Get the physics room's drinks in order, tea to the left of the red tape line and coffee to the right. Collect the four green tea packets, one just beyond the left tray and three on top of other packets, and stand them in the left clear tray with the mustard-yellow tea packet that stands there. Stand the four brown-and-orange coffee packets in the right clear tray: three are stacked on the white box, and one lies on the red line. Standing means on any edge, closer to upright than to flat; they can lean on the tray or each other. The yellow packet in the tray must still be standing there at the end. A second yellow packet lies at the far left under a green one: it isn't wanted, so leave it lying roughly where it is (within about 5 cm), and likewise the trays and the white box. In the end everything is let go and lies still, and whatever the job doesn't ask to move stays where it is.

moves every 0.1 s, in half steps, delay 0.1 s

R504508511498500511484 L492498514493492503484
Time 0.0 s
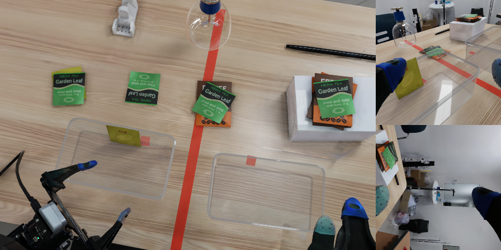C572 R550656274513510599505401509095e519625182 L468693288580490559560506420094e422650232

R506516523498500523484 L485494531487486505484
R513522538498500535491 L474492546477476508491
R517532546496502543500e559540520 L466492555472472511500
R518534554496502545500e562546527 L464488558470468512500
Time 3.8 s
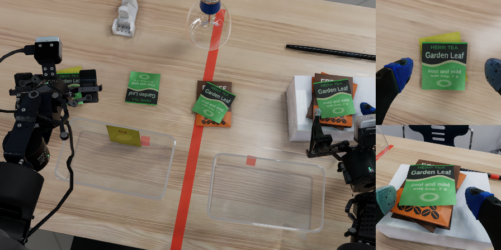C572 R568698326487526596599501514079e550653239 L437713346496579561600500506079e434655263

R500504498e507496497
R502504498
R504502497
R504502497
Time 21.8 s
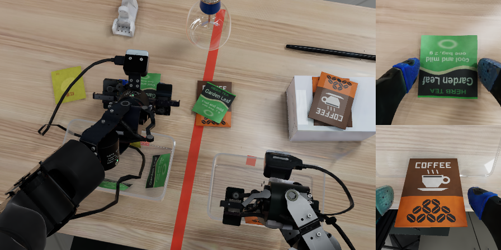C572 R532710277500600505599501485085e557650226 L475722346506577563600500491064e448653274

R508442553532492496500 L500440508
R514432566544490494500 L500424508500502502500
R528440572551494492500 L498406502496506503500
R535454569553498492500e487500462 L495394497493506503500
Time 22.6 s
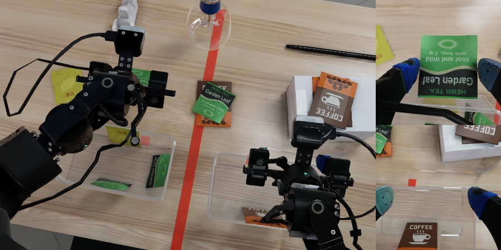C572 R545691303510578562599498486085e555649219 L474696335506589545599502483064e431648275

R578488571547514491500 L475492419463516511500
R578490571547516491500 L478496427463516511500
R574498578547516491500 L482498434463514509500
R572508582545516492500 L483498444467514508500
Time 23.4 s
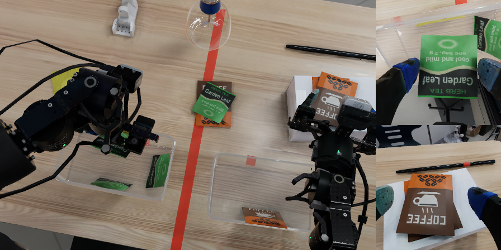C572 R569695329528534590595501470085e547655232 L467696308500600497594499465064e424642277

R499496504e491504504 L498496509
R497496505 L501498504
L501498504
hold
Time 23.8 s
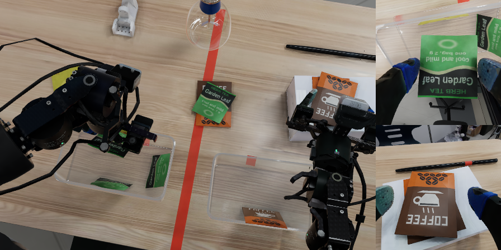C572 R568695329528534590595501470085e545656233 L466695308499600497594500465064e423642278

L501498504
hold
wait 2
R497508496500504500500 L497514486491502504500
R497518493500508498500 L494528471481504508500
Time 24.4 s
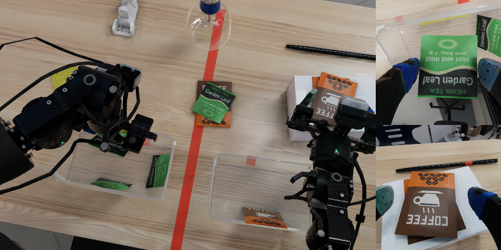C572 R568695329528534590595501470085e545656233 L466695308498600496593500465064e424641278

R493526493500506500500 L493542461471502509500
R495530495498504500500 L494546458467502510500
R498522500 L495548464467494510500
R497514505 L498546470469486510500
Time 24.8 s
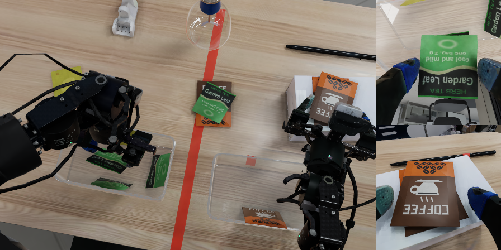C572 R568701328532535588594500466085e543657235 L464705299491596473594499466064e428642281

R497510505 L502546477473480507500
R496510503 L502546479477480506500
R496506503 L503538483483484505500e532506508
R496502503 L505532483488490502500e526504507
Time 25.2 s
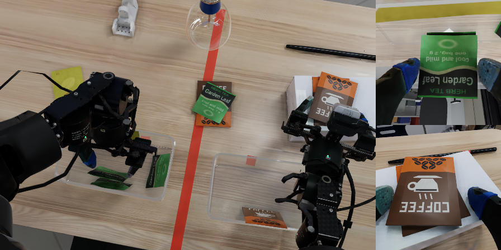C572 R568702328532534588594500465085e542657236 L463713296490590458597500478064e433644282

R494500503 L502522491492496501500
R494500503 L503514495
R494500503 L506508497
L504504497
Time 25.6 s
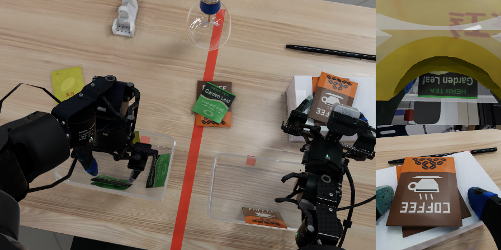C572 R568702328532534588594500466085e542657236 L463716294491588453598500482064e437645283

L504502499
L504502499
L504502499
L504504499
L504502499
L504502499
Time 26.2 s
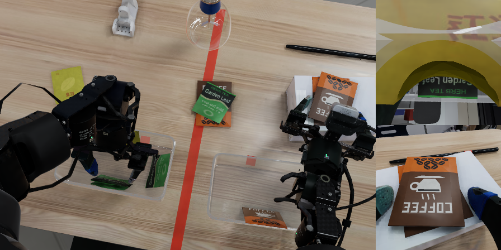C572 R568702329532534588594500466085e542657236 L463716294491588453598500481064e437645283

L504502499
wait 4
R500500500500502500481 L500502498500500500515
R500500500500502500481 L500502500500500500515
R500500500500500500490 L497496496496500501509
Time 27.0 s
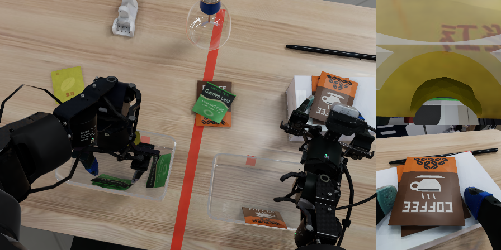C572 R568702329532534588594500466074e542657236 L464717294492588454598499481073e437645283

R502502498500500500495 L496496499
R502500498500500500495 L496496501
R502502498500500500495
R499488496498500500505 L501480514506502501500
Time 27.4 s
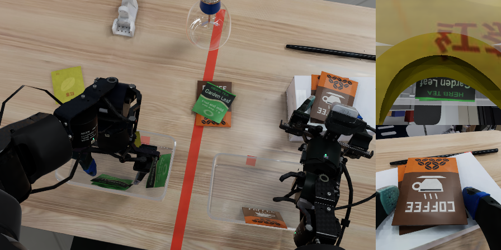C572 R567702329532534588594500466072e542657236 L464717294492588453598499481078e437645283

R497476494 L503462528512504500500
R491458485494498501500 L506434552528508495500
R485448474490496502500 L506418566541510492500
R470444461484494503500 L519422568549510489500
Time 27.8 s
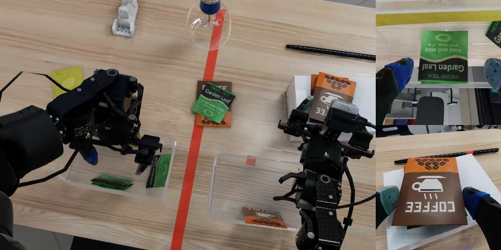C572 R565696326530540587595499468072e544656230 L466706301492594468597500476078e432641284

R458448449478492504500 L529434566552510486500
R449458442473490507500 L550456562552510482500
R444468441469490506500 L568470557550510483500
R445478443469488506500 L583482552550512483500
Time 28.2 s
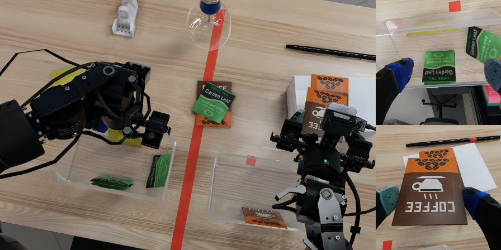C572 R557690316525556579596498472072e548654221 L473697312500600499596500471078e428638284

R447486445469486508500 L596490543547514479500
R453492446467488508500e508494490 L601500540545514479500
R454494450467488508500e502498498 L603506538545514479500
R454496452467488508500 L603518542545514481500
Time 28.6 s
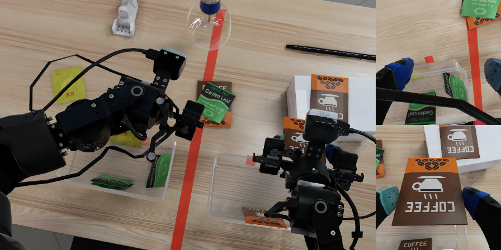C572 R547688304515576564598497481072e551651218 L491695323515593533592499462078e435643283

R457496453467490506500 L603530540543512482500e574554458
R460496459471490506500 L584564535532510486500e581550452
R465496464475490507500 L564594527520506488500
R472498471478492504500 L533596512507502495500
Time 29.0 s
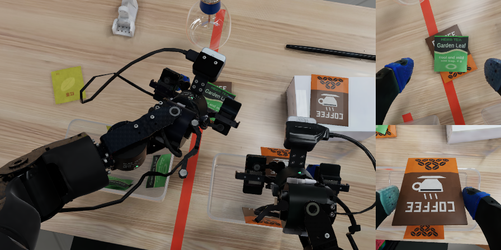C572 R538689293506591542599499489072e552651221 L510705335530575558588501453078e449651277

R478498478482494503500 L515578503502498498500
R486496490493496503500 L512538500
R496496501 L506512497
L506498501
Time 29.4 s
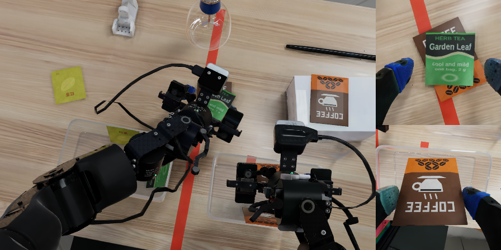C572 R535689290503594534600500492072e553651222 L511716335530575559589501454078e457652275

hold
L504498501
hold
hold
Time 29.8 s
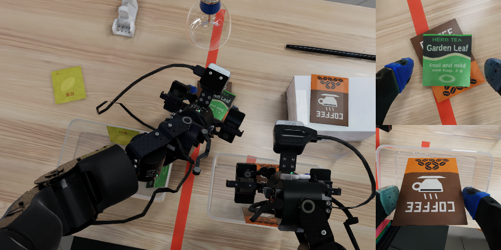C572 R535689290502594534600500492072e553651222 L512715335530575559589501454078e458652275

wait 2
R499518486492500500500 L500508500
R499536472484498501500 L500518500
R499556462478500500500 L498524500
R498566456474504501500 L500522502
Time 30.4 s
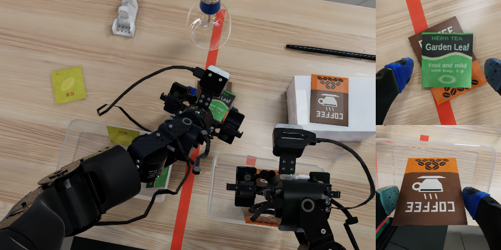C572 R535693287502596529600500492072e553651222 L512718335531575559588500453078e460652275

R495568460474508501500 L500516502
R494566469478512502500 L502510502
R494552479486510501500 L502508502
R497538484490506500500 L502506502
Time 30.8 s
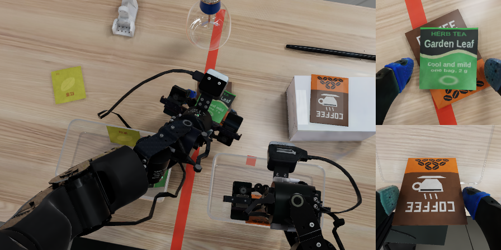C572 R534705280503599513599499487072e550653222 L512721335531575559589500454078e463651275

R496524489494502501500e502500502
R498518490e504498499
R499510496
R502504498
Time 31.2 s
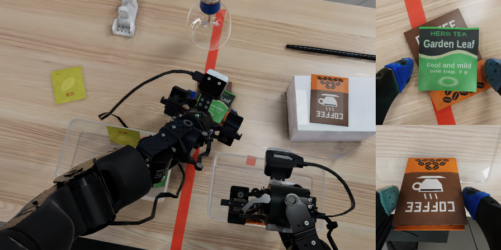C572 R534710279502599510599499486072e550653222 L512722335531575559589500454078e464651275

hold
hold
R500502498498500498514 L500500500500500500482
R500502498500500500514 L500500500500500500482
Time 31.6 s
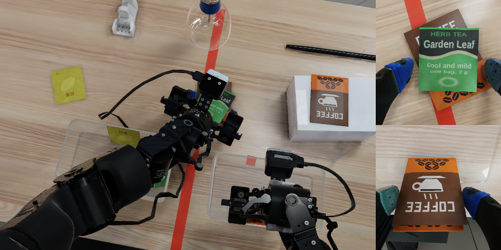C572 R534710278502599510599499486074e550653222 L512722335531575559589500454074e464651275

R500502500500500500509 L498500500500500500489
hold
hold
hold
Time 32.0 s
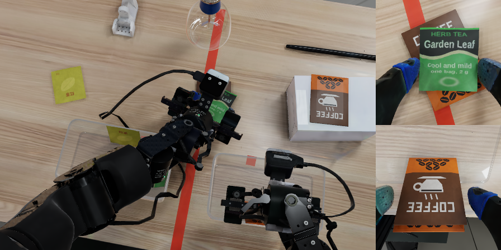C572 R534710278502599510599499486085e550653222 L512722335531574559589500454064e464651275

R502484512506498499500 L498484502500500502506
R502468524512496500500 L501466504
R506448546526492499500 L503436504500500500500
R511438559536490497500 L498420500496500501500
R521440569544492496500 L489404494490500502500
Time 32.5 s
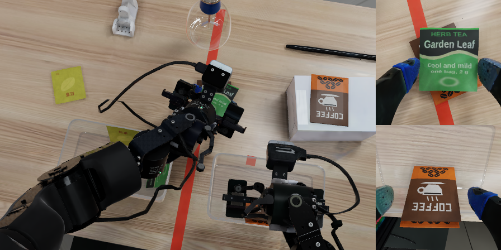C572 R534703284503598522599500489085e551652222 L513712336530575559589500455064e458651276

R528448574544494498500 L475398488487498506500
R551462578536498497500 L447414477483498509500
R568472581530500496500 L419440460478498510500
R583478584526502495500 L395472452472494515500
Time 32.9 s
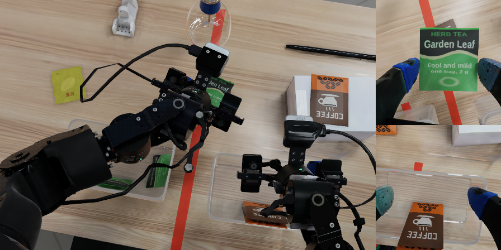C572 R541694300502588548600501494085e554651222 L506696330525584548590498456064e445648280

R585482584522504496500 L393486449470494516500
R587486585518506497500 L394492446466494516500e436490482
R585488586516504499500 L394496446464492517500e441490480
R573502586516504499500 L398502444463490517500
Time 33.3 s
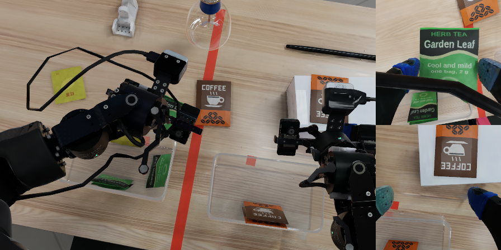C572 R559691319505578562600500493085e556650232 L484692318512596526592499460064e430644279

R562514584514506497500 L400508441461492519500
R533538555506504501500 L417504457468494516500
R511552528 L435504465476494513500
R501538506 L466502482487496506500
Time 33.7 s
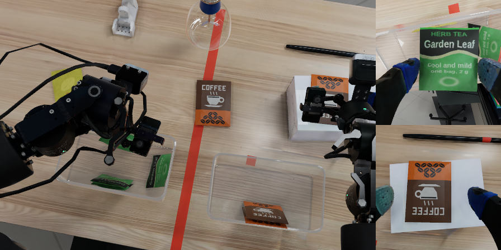C572 R568695331507573567599500489085e556650242 L469694308501600504593500464064e423641277

R498514500 L487500494e491490504
R499496504 Le495492505
R499496504 L498498502
R499498504 L499498504
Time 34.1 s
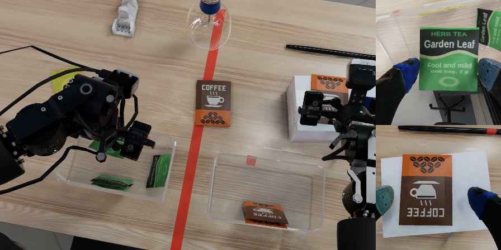C572 R568699330507575566599500489085e555650243 L466694306499600499594500465064e421640277

R499498504
hold
hold
hold
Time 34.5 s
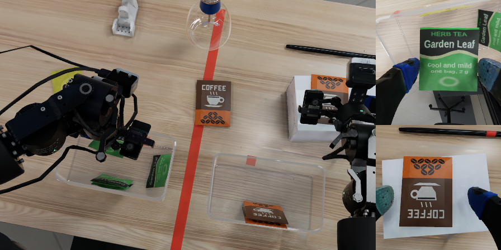C572 R568698331507574566599500489085e555650243 L466694306499600500594501465064e421640278

hold
R495508495 L499508486486498503500
R490516490 L496518470473496507500
R490524488 L495534462463494511500
R491532485 L495542462461492511500
R496524491 L496556470461486511500
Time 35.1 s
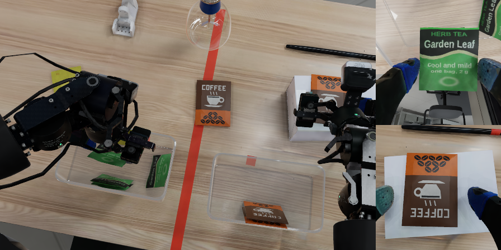C572 R566700330506574567600500490085e554651243 L464699301495598481595499469064e424640280

R498522490 L500570476463484511500
R501516494 L504564477471486507500
R501516494 L508552476478490504500e544514508
R499510496 L506536479486496503500e527508505
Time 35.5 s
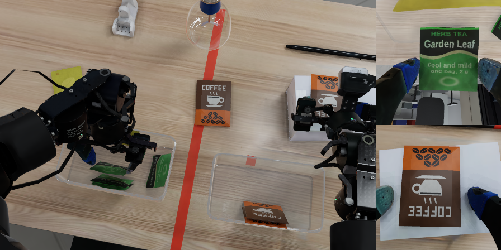C572 R566704329507574567599500490085e553651243 L463711297492591460598499480064e432643282

R499506496 L499522486493498503500
R499504496 L504508497
R499504496 L504504497
R499504496 L504502497
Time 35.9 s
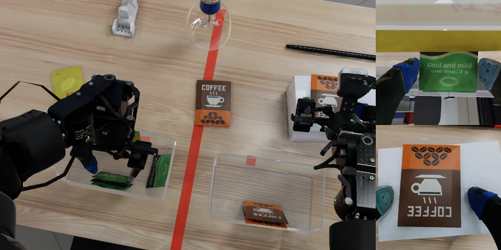C572 R566704329507574567599500489085e553651243 L463715295491589455598500481064e435644283

L504502497
L504502497
L503502495
L504500497
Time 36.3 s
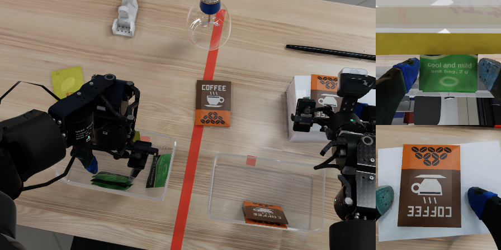C572 R566704329507574567599500489085e553651243 L463715295491589455598500481064e435644283

hold
R500502498500502498481 L502502500500502500515
R500502498500502498481 L502502500500502500515
R498502498500500500490 L500500498500500500509
R498502498500500500495
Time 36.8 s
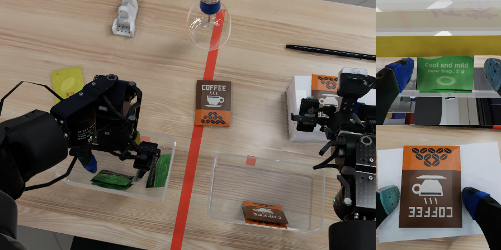C572 R566704330508573568599500489072e553651243 L464715295492589455598499480078e436644283

R500502498500500500495
R498502498500500500495
R497482494498500500505 L500482512504502499500
R494464489494500501500 L505464526510504498500
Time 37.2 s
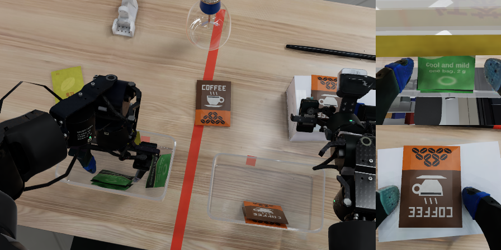C572 R566704329508574567599500489072e553651242 L464714295492589455598499480078e435643283

R480444469488498500500 L507440550528508495500
R472426458486496499500 L508422566539510493500
R449432442480494500500 L501426569547508489500
R438446428471494499500 L494434568552506486500
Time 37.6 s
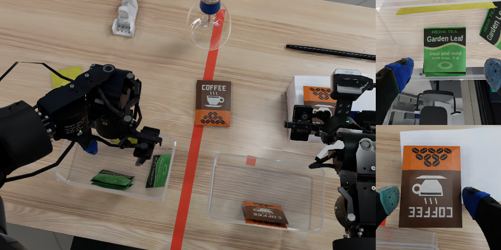C572 R560696320506583556600499491072e555651237 L466704303494596473597499475078e429639284

R428468420464490501500 L479450561553504488500
R428478418460488501500 L470458556551502488500
R432488421458490502500 L464470545547498489500
R438492430459490499500 L463476540543498488500
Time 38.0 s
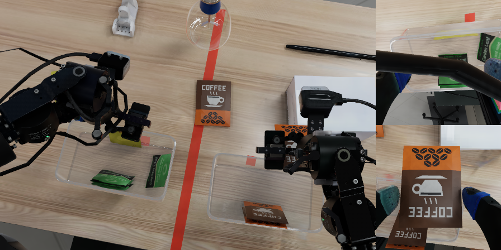C572 R545692301501596528600499498072e558649235 L464693316503599510596500472078e418635280

R452492450469492500500 L464486527533498492500
R474492458475492497500 L471492518524498496500
R491492485489498498500 L485498505510500498500
R501492506 L494500501
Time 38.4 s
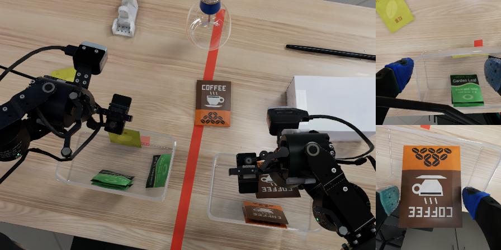C572 R534692289499600504600501503072e565642241 L458690322508594532596501473078e411633273

R506494511
R506494511
R506494509
R506494509
R505496507
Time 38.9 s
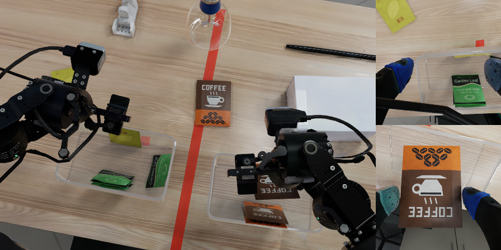C572 R535692289499600504600501503072e566641242 L458690322509594532596501473078e411633273

R501496506
R501498504
hold
hold
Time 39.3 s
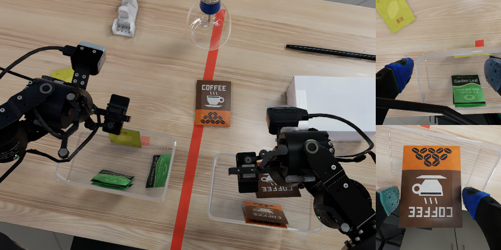C572 R535691289499600504600500503072e566640244 L458690322509594532596500473078e411633273

hold
R498516490488500500500
R499532482475502499500
R500546478465506498500
R498550476464510501500
R500554476464516501500
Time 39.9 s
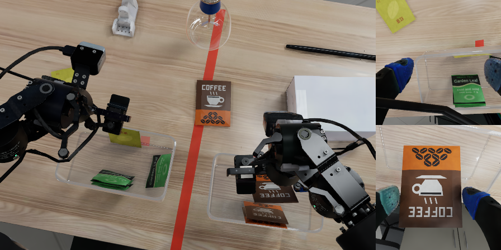C572 R535698286499599487600501500072e565640248 L458690322509594532596500473078e411633273

R499556474465518500500
R498546480475514499500
R497538482482508499500e486502521
R497526484488504500500e495494517
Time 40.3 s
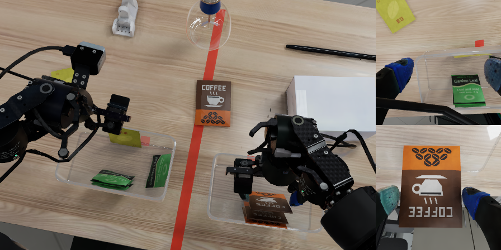C572 R534708282497595468599500489072e560642253 L458690322509594532596500473078e411633273

R502518491494502499500
R500508498
R498504498
R496502499
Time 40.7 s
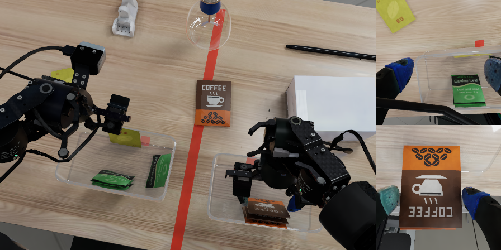C572 R535710280496593464599499487072e560642254 L458690322509594532596500473078e411633273

R496502499
R496502499
R498502498
R498500498
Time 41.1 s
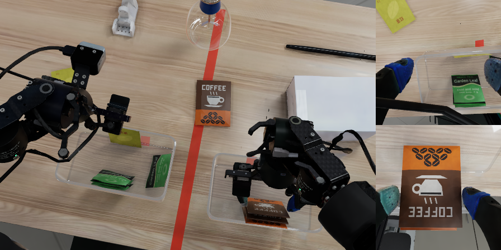C572 R534711280496593464599499488072e560642254 L458690322509594532596500473078e411633273

hold
R498500498500500500514
R500500498500500500514
R500500498500500500509
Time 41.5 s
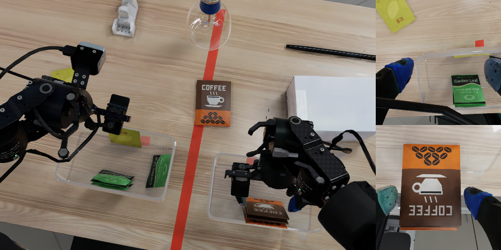C572 R534711280496593464599499488084e560642254 L458690322509594532596500473078e411633273

hold
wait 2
R502484512506498499500
R503468526510494500500
R509450547526492497500
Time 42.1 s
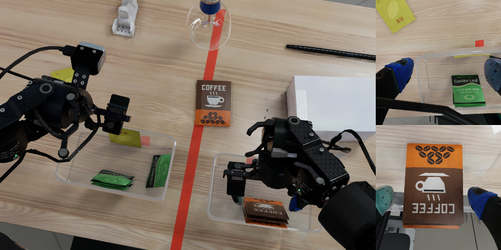C572 R533709281496594466599500489085e560641254 L458690322509594532596500473078e411633273

R511440561538492497500
R502446567546492497500
R493456572550494497500e520478496
R475468574548496497500e505492503
